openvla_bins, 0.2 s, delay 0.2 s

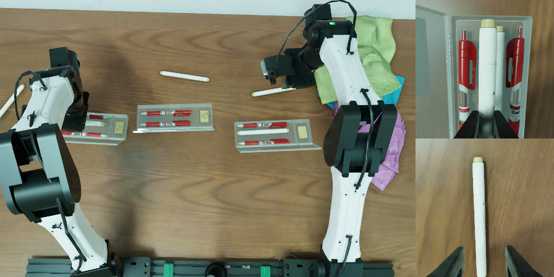R 209 -159 970, -29 24 93, -18 -96 19, 31. L -351 -47 930, -29 27 92, 6 -95 30, 12. Camera 930, 2 -32 -95

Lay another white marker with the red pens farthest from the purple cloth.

126 131 138 127 128 127 88 128 129 132 126 129 128 0
